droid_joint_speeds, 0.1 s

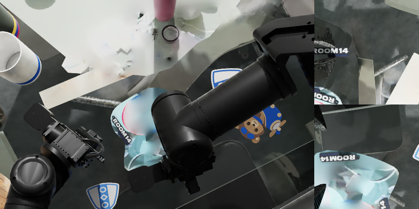R joints -53 -10 105 -94 -82 70 -35, 175 -1 34, 0 0 -100, 99 -10 0, 95. L joints -12 36 -40 -89 112 30 69, 308 199 14, 1 0 -100, 42 -91 1, 20. Camera 201 54 981, 14 -7 -99, -44 -90 0

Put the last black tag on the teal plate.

[0.21, -0.30, -0.27, -0.04, -0.29, -0.18, -0.33, 0.00, -0.05, 0.00, 0.00, 0.07, 0.07, 0.10, -0.01, 0.87]
